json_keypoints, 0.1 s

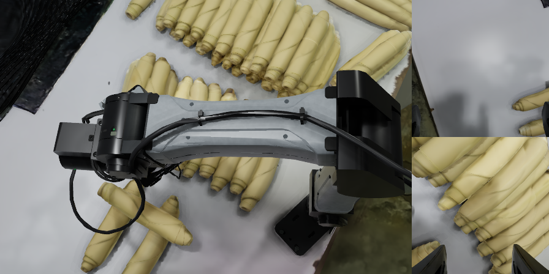R 240 -76 130, 14 -29 -95, -11 -96 27, 55. L 276 277 296, 45 0 -89, 3 -100 2, 98. Camera 61 9 796, 22 -20 -95, -66 -75 0
{"right": {"points": [223.0, -41.8, 243.8, 244.2, -40.7, 119.9, 236.1, -112.1, 140.4]}, "left": {"points": [222.0, 277.2, 403.0, 277.3, 217.6, 296.8, 274.0, 335.7, 294.6]}}

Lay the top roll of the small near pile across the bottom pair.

{"right": {"points": [236.3, -86.1, 247.7, 257.6, -81.3, 123.8, 238.6, -152.5, 140.9]}, "left": {"points": [222.0, 277.3, 403.1, 277.3, 217.6, 296.9, 274.0, 335.8, 294.7]}}
